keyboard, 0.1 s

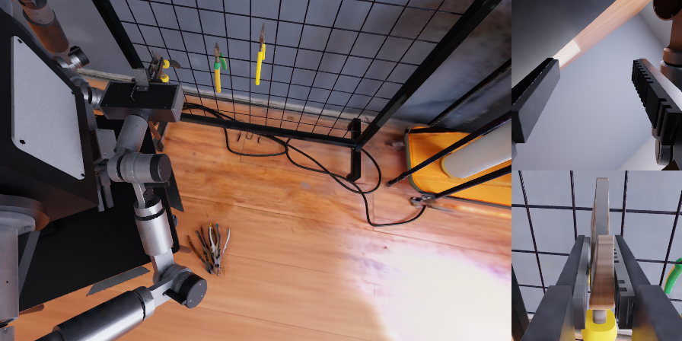R -236 461 477, 3 12 99, 100 0 -3, 11. L -371 607 147, 30 23 -93, 78 -62 10, 42. Camera 991, 2 93 37, 100 -3 0

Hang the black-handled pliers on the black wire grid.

R> d1 x11 L> d2 w1
